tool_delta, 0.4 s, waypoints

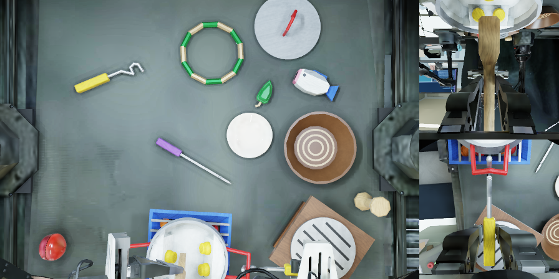R 156 676 -214, -17 99 1, 6 0 100, 17. L -48 594 -200, 93 36 -5, 5 1 100, 17. Camera 844, 1 100 3, 100 -1 0

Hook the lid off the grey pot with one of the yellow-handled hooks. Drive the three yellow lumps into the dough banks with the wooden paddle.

R501500502500500500483 L499497498501499500483
